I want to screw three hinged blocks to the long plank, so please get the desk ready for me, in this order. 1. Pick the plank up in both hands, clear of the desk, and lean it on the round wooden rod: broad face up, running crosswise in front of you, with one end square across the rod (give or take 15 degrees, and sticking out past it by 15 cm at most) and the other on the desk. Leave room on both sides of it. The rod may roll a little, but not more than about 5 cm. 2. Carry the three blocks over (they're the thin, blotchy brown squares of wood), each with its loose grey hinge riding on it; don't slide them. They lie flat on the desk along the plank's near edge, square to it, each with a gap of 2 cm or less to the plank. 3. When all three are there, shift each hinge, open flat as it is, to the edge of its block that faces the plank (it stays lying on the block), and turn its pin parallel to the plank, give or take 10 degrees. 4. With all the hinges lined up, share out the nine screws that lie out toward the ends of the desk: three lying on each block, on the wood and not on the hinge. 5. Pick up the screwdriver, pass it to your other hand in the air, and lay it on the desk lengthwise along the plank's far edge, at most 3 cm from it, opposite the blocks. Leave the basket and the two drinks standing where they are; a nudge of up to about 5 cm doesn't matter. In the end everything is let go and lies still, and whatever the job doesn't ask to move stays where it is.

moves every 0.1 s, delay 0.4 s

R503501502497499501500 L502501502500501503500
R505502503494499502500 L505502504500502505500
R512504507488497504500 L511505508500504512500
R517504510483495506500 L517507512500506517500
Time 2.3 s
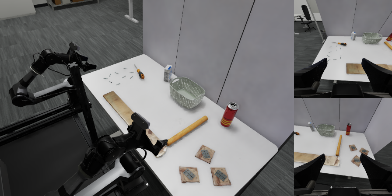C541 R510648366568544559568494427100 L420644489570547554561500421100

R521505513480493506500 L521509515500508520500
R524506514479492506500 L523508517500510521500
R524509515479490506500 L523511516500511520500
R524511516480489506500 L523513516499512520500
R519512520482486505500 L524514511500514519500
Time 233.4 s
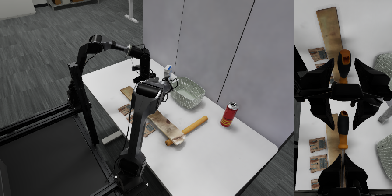C541 R506685458472579554589501545006 L496683479500600501589499545059

L494464504501500492500
L492472503501500494500
R506499498500498499495 L480485509
R513499496499496499495 L468496516500500503500
R513500496499496499495 L470500516500501504500
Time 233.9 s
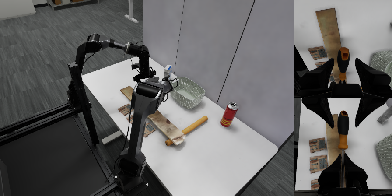C541 R506684458472579554589501545006 L497680479504600501589496545061

R523506492497493498495 L469500517500501504500
R531512489496490497495 L466501518500501505500
R530512489495490498495 L469502515500501504500
R523523491496492498495 L469502516499501504500
R515534493497494499495 L466503517499502504500
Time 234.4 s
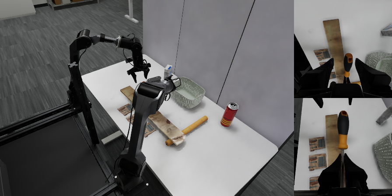C541 R509683458470579554588501548006 L489670484510599503588490547061

R508535495498495499495 L471503514499502504500
R504538497499497500495 L475503510499502503500
R502541500 L479503508499501503500
R502532500 L485503504499501503500
R502527498 L491503500
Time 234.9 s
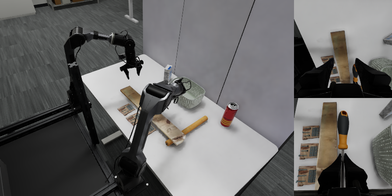C541 R519691455466582547582501557006 L477669492507600503588492546061

R501522497 L494503498
R500521496 L495503498
R500521496 L495503498
R500514496 L495503498
R501506496 L495503498
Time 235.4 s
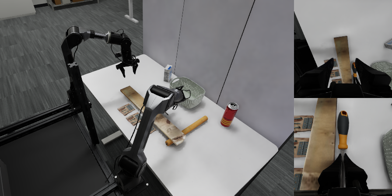C541 R520702455465582546581501559006 L472669495506600504588493546061

R501503496499501499514 L497502498
R501503496499501500513 L498501499
R500496496499501500509
R500490496
R500477494
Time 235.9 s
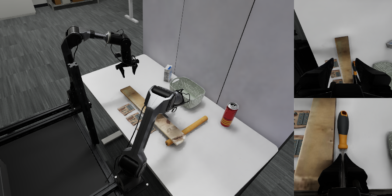C541 R520707455465582546581501559007 L471670495504600503589495545061

R500466492
R500472493
R503475487
R504479481
R505481478497501500500
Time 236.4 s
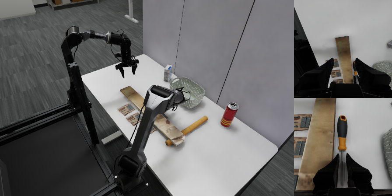C541 R520702455466581547581500559017 L471670495504600503589495545061

R502488480497501500500
R501493481496500501500
R500495482496500501500
R500496483497500501500
R500497484497500501500
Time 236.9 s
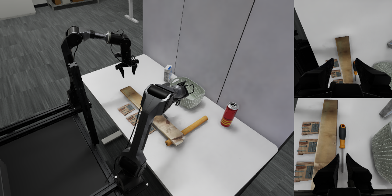C541 R522690451467581548581498558017 L471670495504600503589495545061

R500498486497500501500
R500499486497500501500
R499499486
R499499486
R499501489
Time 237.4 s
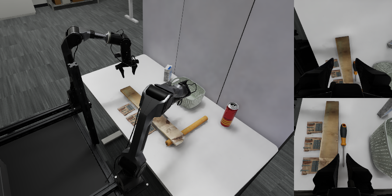C541 R523685447467581548581499558017 L471670495504600503589495545061

R498503491
R498505492
R498505493
R498505493
R498505493
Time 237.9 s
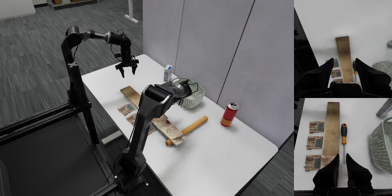C541 R524683445466581548581499558017 L471670495504600503589495545061

R498504494
R499502496
hold
hold
hold
hold
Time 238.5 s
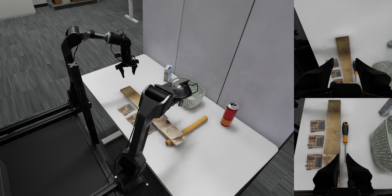C541 R524684443466582546581501559017 L471670495504600503589495545061

hold
hold
hold
hold
hold
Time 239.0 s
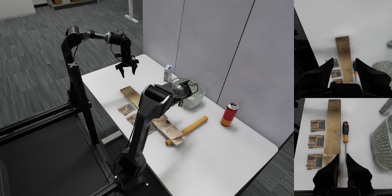C541 R524684443466582546581501558017 L471670495504600503589495545061

hold
hold
hold
hold
hold
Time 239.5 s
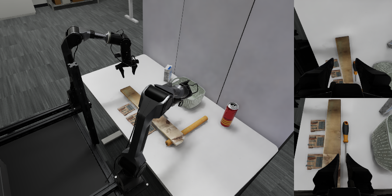C541 R524684443466582546581501558017 L471670495504600503589495545061

done
